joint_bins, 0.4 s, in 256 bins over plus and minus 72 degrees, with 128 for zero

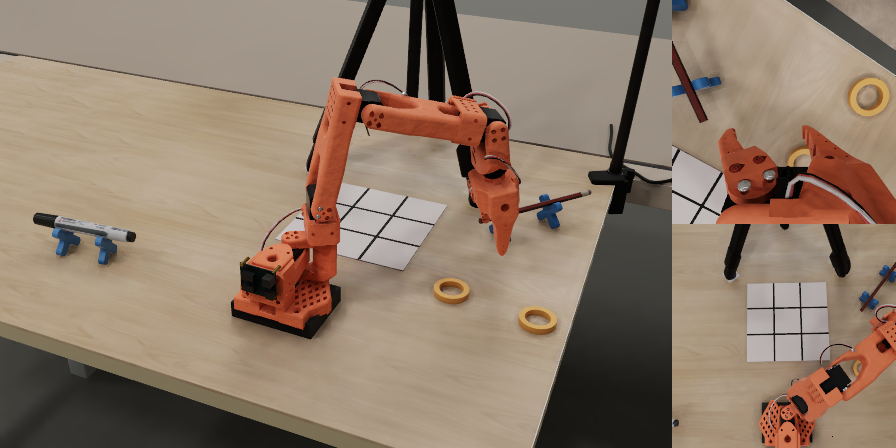R joints 56 13 1 66 91, 141 -196 57, 10 -13 -99, -84 -54 -1, 54. Camera -677 -368 565, 78 36 -51, 42 -91 0

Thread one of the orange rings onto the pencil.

140 114 150 129 128 123
